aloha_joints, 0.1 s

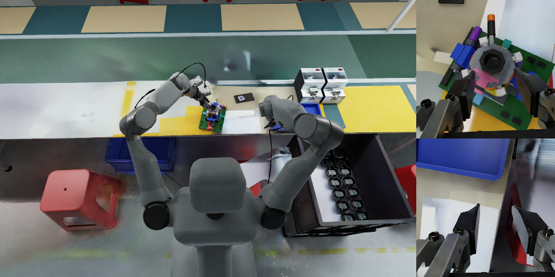R joints -96 -67 37 98 -127 15 39, 538 -349 130, 24 -20 -95, -96 -16 -21, 37. L joints 125 76 -70 -60 -94 22 49, 661 2 156, 16 -48 -86, -95 -30 -1, 41. Camera -160 26 1257, 47 -1 -88, -2 -100 0
[2.186, 1.322, -1.228, -1.039, -1.638, 0.378, 0.848, 0.41, -1.678, -1.174, 0.643, 1.708, -2.225, 0.254, 0.680, 0.37]

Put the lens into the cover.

[2.188, 1.321, -1.232, -1.038, -1.632, 0.379, 0.847, 0.41, -1.744, -1.160, 0.610, 1.597, -2.242, 0.199, 0.736, 0.38]
